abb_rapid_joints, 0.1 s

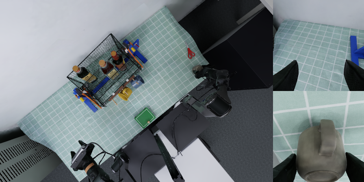R joints -80 83 -30 37 40 81, 130 -494 49, 42 -5 -91, 14 99 1, 64. L joints 12 43 -47 3 42 -3, 240 358 298, 79 25 -56, 27 -96 -5, 58. Camera 252 -44 1085, 3 -2 -100, -63 -78 0
T_ROB_R: MoveAbsJ [-79.6,83.2,-30.4,37.1,40.3,81.4], vmax, fine, tool0;
T_ROB_R: g_MoveTo 63.6;
T_ROB_L: MoveAbsJ [12.2,42.8,-46.8,2.7,41.8,-3.3], vmax, fine, tool0;
T_ROB_L: g_MoveTo 58.3;

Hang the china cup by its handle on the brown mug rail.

T_ROB_R: MoveAbsJ [-80.1,78.1,-35.0,31.7,48.7,88.3], vmax, fine, tool0;
T_ROB_R: g_MoveTo 22.8;
T_ROB_L: g_MoveTo 59.8;
